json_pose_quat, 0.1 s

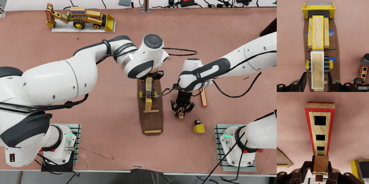R 135 -199 43, -69 9 -71, -11 -99 -3, 43. L 301 -9 210, -1 0 -100, -2 -100 0, 44. Camera -49 27 1057, 31 3 -95, 0 -100 -3
{"right": {"position": [0.135, -0.199, 0.043], "rotation": [0.033, -0.924, 0.045, 0.377], "gripper": 0.043}, "left": {"position": [0.301, -0.009, 0.210], "rotation": [0.001, -1.000, 0.009, 0.003], "gripper": 0.044}}

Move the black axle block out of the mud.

{"right": {"position": [0.135, -0.201, 0.031], "rotation": [0.034, -0.926, 0.049, 0.373], "gripper": 0.002}, "left": {"position": [0.300, -0.008, 0.209]}}
